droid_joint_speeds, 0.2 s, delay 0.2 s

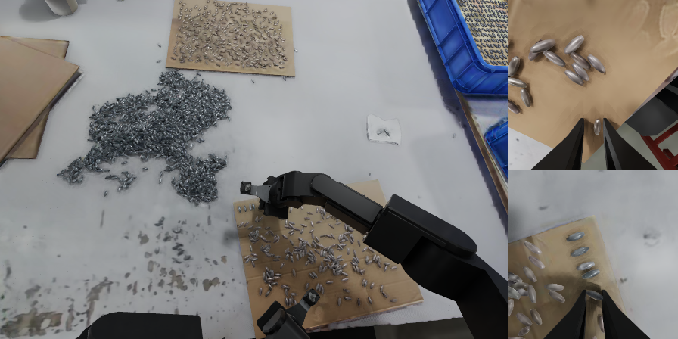R joints -57 -10 73 -38 -45 30 56, 493 164 23, 7 32 -94, 98 -20 0, 15. L joints 45 -45 -109 129 44 47 -66, 197 151 21, 8 -7 -99, -76 -65 -2, 20. Camera 259 284 820, 39 -12 -91, -8 -99 10

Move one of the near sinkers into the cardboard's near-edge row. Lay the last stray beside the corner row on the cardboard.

[0.00, 0.00, 0.00, 0.00, 0.00, 0.00, 0.00, 0.92, 0.13, 0.02, 0.03, 0.07, 0.05, 0.00, -0.10, 0.79]
